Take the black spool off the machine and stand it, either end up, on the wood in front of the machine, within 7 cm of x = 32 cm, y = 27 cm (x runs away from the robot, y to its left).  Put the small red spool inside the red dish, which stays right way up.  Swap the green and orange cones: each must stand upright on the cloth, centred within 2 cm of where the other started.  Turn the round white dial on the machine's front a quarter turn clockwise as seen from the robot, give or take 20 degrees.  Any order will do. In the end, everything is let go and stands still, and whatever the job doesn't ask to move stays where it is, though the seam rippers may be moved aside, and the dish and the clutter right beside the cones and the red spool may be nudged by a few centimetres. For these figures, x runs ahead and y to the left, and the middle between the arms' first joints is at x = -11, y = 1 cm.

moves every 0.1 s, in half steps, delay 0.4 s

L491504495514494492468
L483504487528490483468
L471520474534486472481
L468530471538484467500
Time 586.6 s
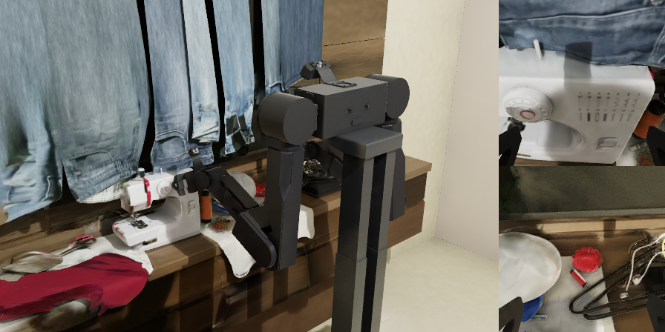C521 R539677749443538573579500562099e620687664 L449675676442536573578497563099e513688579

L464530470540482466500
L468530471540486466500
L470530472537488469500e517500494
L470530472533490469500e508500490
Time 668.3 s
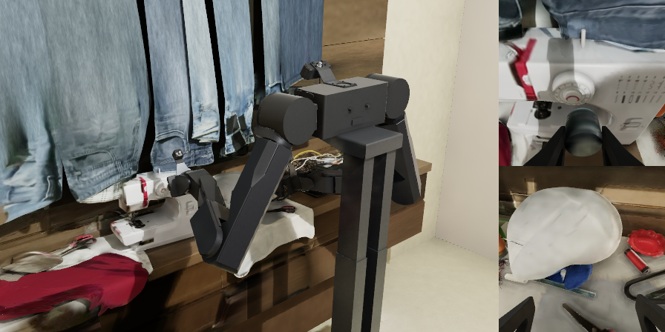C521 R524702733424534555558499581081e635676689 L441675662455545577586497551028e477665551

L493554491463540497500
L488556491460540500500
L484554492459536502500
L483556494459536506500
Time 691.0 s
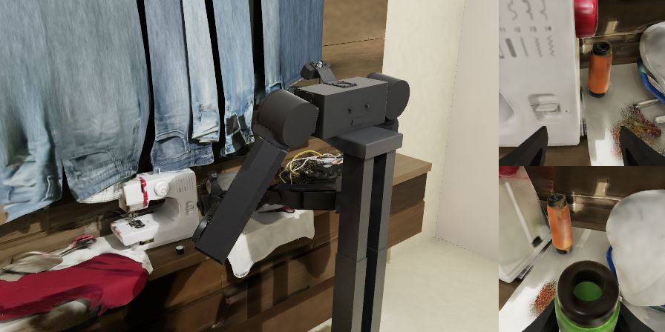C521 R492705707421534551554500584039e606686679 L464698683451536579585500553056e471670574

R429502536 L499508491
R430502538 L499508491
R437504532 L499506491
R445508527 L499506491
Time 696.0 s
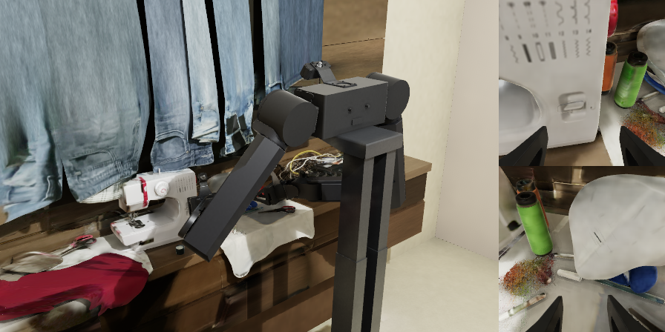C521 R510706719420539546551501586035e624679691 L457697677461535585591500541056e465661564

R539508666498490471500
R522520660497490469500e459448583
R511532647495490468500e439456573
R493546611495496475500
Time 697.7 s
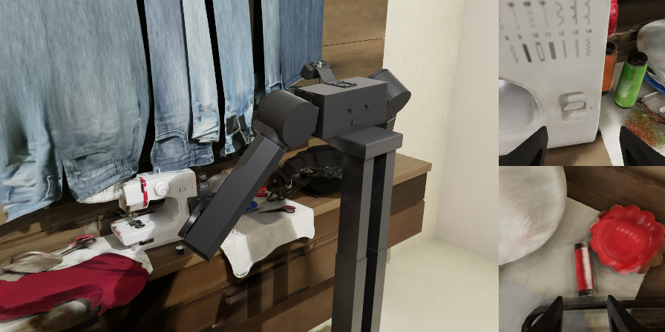C521 R522719772433571522532500595036e616655724 L457697677461535585591500541056e465661564

hold
R495510502
R487522506501498498500
R482530504499496497500
R477530500
R482530504
R484532503498498499500
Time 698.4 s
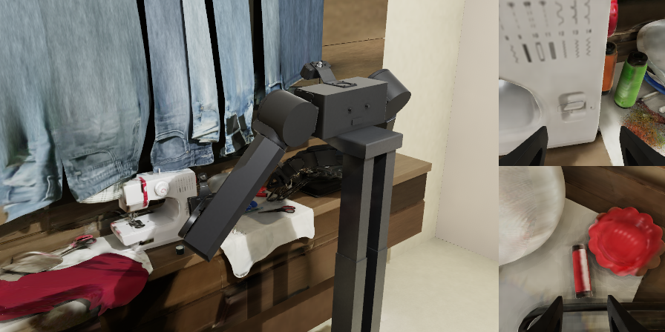C521 R522719773433571523531499595036e614655725 L457697677461535585591500541056e465661564

R486528503
R490526503
R491522501
R490524498
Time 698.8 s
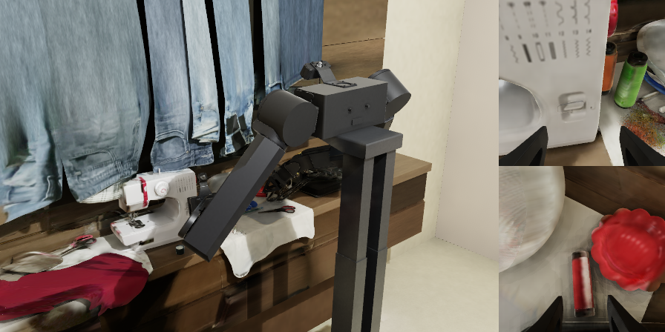C521 R518724774432571521528499596036e608655726 L457697677461535585591500541056e465661564

R492516499
R493506497
R497502497
hold
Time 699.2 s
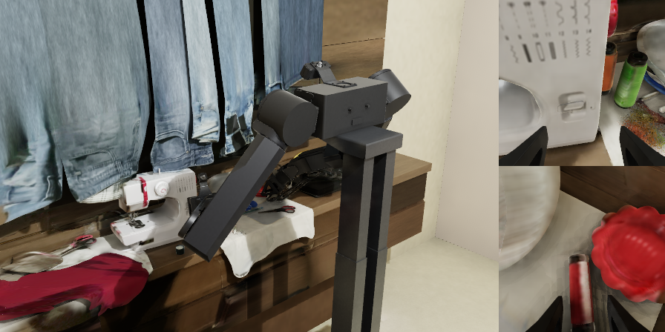C521 R516728775432571521528499596036e602654726 L457697677461535585591500541056e465661564

R497500497
R497500497
R497500497
R497500497
R497500497
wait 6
R500500500500500500474
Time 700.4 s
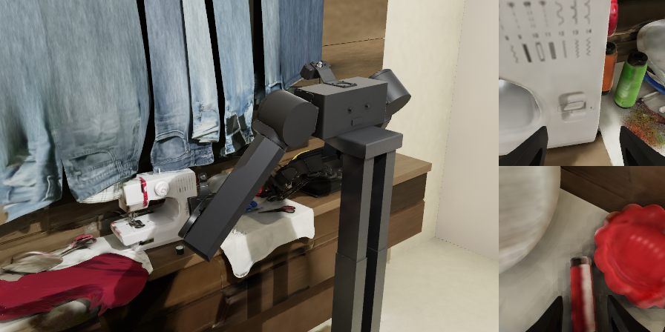C521 R515729775432571520528499596036e600654726 L457697677461535585591500541056e465661564

R500500500500500500474
R500500500500500500486
R500500500500500500492
R500500500500500500492
R500500500500500500492
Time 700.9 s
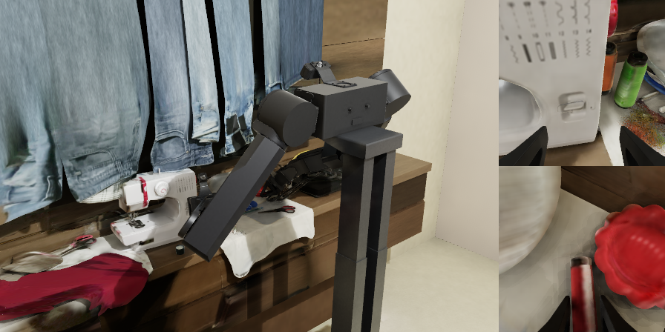C521 R515729775432571520528499596021e600654726 L457697677461535585591500541056e465661564

R502486501500502500490
R501474503500504500490
R498466510502516505490
R508470524502526505490
R507482533502538505490
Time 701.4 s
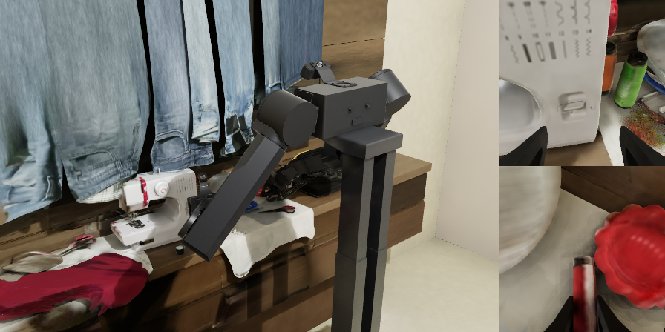C521 R515729775433571520528499596018e600655726 L457697677461535585591500541056e465661564

R500488545504550506490
R485492535501550509490
R463498518498544510490
R469502520499536508490
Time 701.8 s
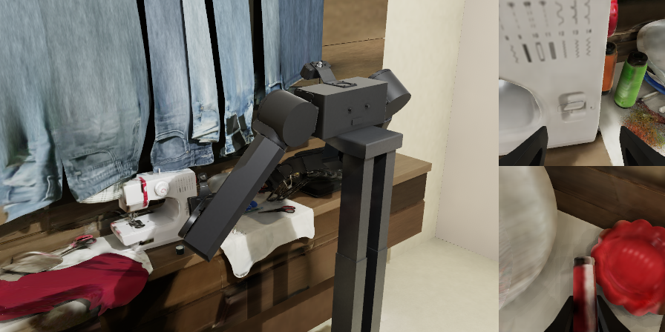C521 R513725777436570531542498591018e601657724 L457697677461535585591500541056e465661564

R483508530500532504490
R494506534502522501490
R501514526500512500490
R507508522501506498490
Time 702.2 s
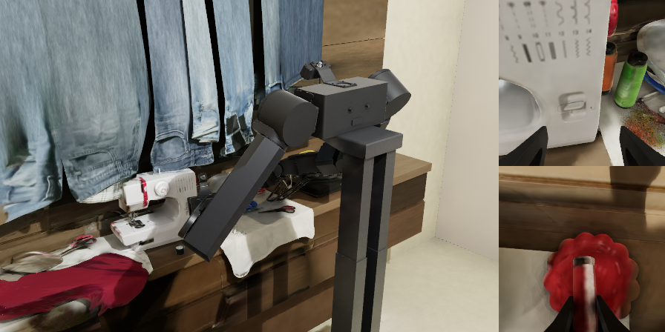C521 R512724785448567553570498571018e596661720 L457697677461535585591500541056e465661564

R511508510
R508502507
R504500506
R504500506
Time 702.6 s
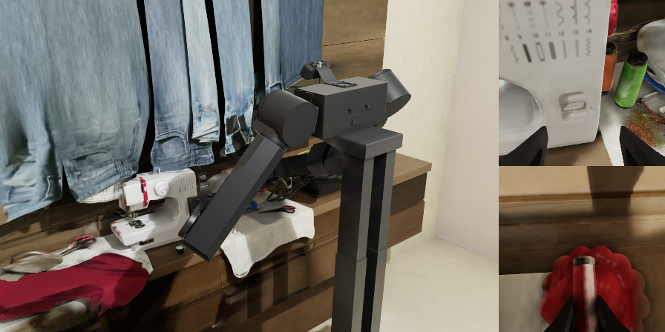C521 R509726789454565560579499562018e587661719 L457697677461535585591500541056e465661564

R504500506
R502498505
R500496504
hold
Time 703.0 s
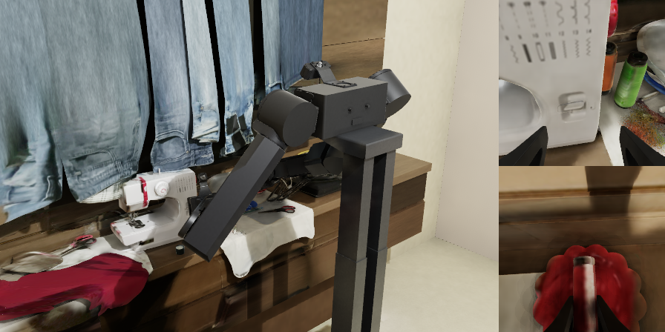C521 R510727789455566560579499561018e587661719 L457697677461535585591500541056e465661564

hold
hold
hold
R502500501500500500514
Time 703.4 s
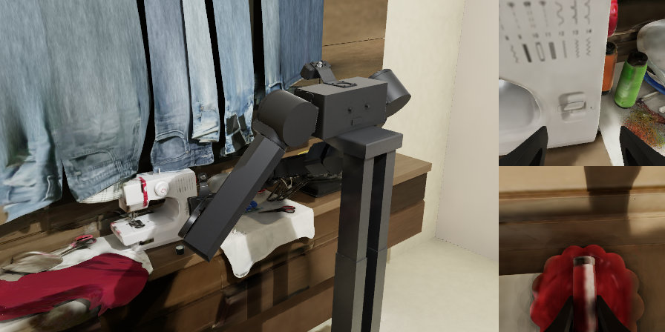C521 R510726790455566560579498561018e587661719 L457697677461535585591500541056e465661564

R502500501500500500513
R502500501500500500510
hold
hold
hold
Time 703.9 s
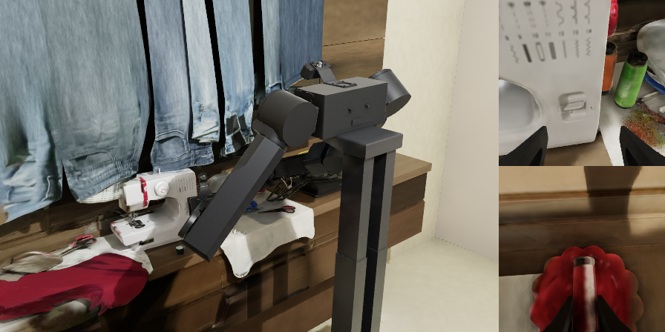C521 R510726790455566560579499561024e587660719 L457697677461535585591500541056e465661564

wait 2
R519490490
R536482479
R555476461
R575476458
R572462454505498504500
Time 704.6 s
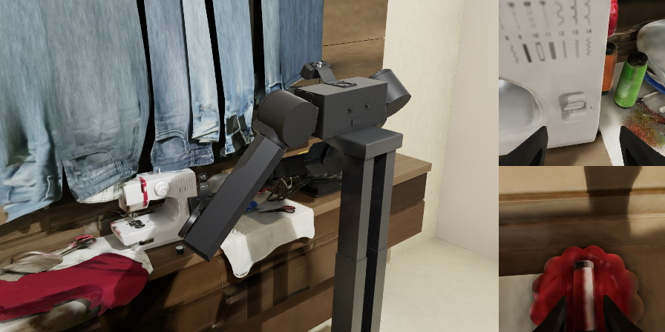C521 R510726790455566560579499561029e588661719 L457697677461535585591500541056e465661564

R562448453505498504500
R537444465504496506500
R522450476502496505500
R513474488
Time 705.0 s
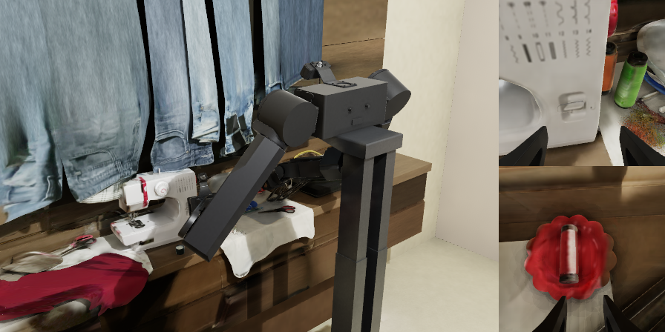C521 R522724782456567560580499560029e603666715 L457697677461535585591500541056e465661564

R506486496
R508504496
R510506497
R507504498
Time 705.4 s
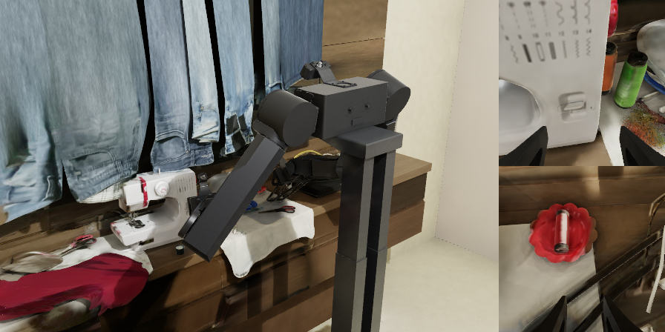C521 R529716776455566560580499561029e616668711 L457697677461535585591500541056e465661564

R504500500
hold
hold
hold
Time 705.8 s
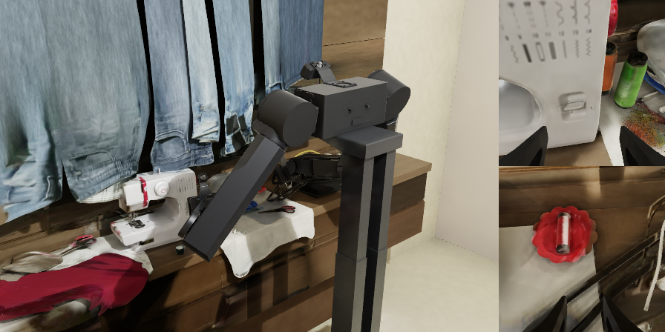C521 R529715776454565560579499561029e617668711 L457697677461535585591500541056e465661564

hold
hold
hold
hold
